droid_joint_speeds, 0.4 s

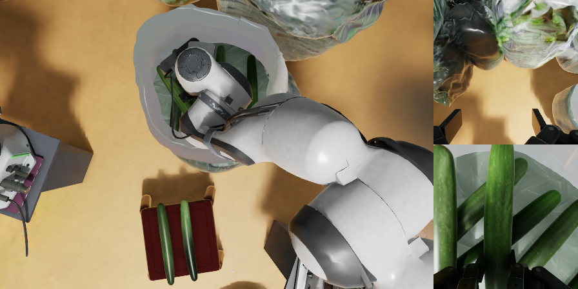R joints 50 47 5 -105 -19 152 11, 362 45 438, 9 -3 -100, 85 -52 9, 32. L joints 6 -62 5 -162 2 127 7, 350 536 888, 46 2 -89, 2 -100 -2, 88. Camera 169 -14 1431, 5 -4 -100, 35 -94 6

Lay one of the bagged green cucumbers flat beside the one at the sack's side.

[0.01, -0.24, -0.04, -0.17, 0.07, -0.15, 0.29, 1.00, 0.00, 0.00, 0.00, 0.00, 0.00, 0.00, 0.00, 0.00]
